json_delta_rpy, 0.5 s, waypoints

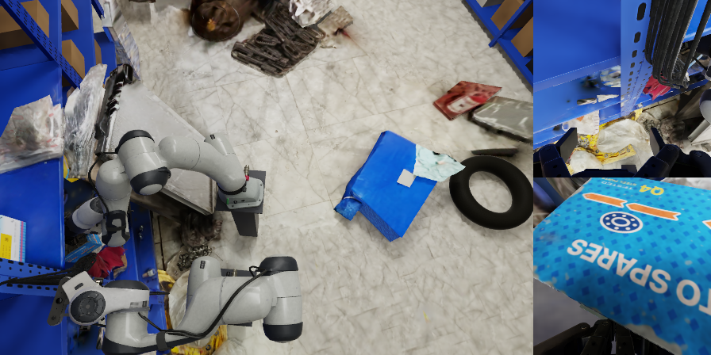R 687 72 154, 74 30 -61, -61 67 -42, 3. L 345 299 380, 45 -1 -89, 0 -100 2, 87. Camera -212 270 1443, 3 -39 -92, -100 -8 0

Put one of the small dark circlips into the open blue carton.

{"right": {"position": {"x": -2.8, "y": -1.3, "z": -0.7}, "rotation": {"roll": -0.2, "pitch": 0.1, "yaw": 0.0}, "grip": 0.02}}
